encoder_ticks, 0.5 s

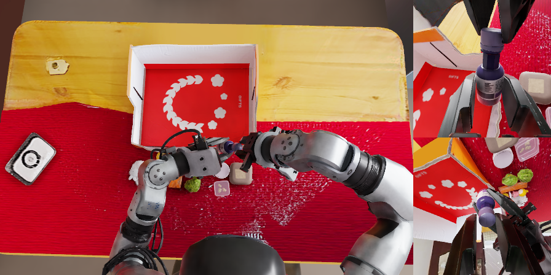R joints -87 -49 48 -13 -89 -73 3, 263 1 143, 15 51 -85, -91 40 8, 19. L joints -19 27 -9 -29 9 28 -59, 271 29 98, 41 -80 -45, -90 -28 -33, 25. Camera 147 18 842, 19 7 -98, 6 -100 -6
1057,1492,2594,1902,1033,1218,2085,19,1829,2360,1949,1714,2154,2372,1372,25

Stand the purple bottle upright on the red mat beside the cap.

1048,1473,2580,1896,1058,1208,2087,0,1832,2364,1952,1717,2157,2372,1373,0
